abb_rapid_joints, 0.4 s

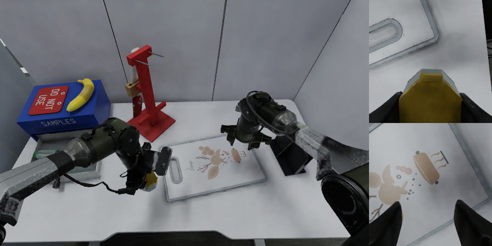R joints 23 105 -80 -8 64 44, 358 -188 127, 13 -6 -99, -33 -94 2, 48. L joints -35 91 -65 -5 65 68, 235 112 136, -2 -10 -100, -98 19 0, 52. Camera -11 -10 699, 63 2 -78, 1 -100 -2
T_ROB_R: MoveAbsJ [22.7,105.2,-79.7,-7.9,64.4,44.3], vmax, fine, tool0;
T_ROB_R: g_MoveTo 48.1;
T_ROB_L: MoveAbsJ [-34.6,90.9,-65.0,-5.1,64.9,67.8], vmax, fine, tool0;
T_ROB_L: g_MoveTo 51.8;

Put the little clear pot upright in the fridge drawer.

T_ROB_R: MoveAbsJ [32.8,109.9,-82.9,-8.0,64.2,44.4], vmax, fine, tool0;
T_ROB_R: g_MoveTo 49.6;
T_ROB_L: MoveAbsJ [-23.1,84.8,-61.5,-5.7,65.0,65.3], vmax, fine, tool0;
T_ROB_L: g_MoveTo 45.4;
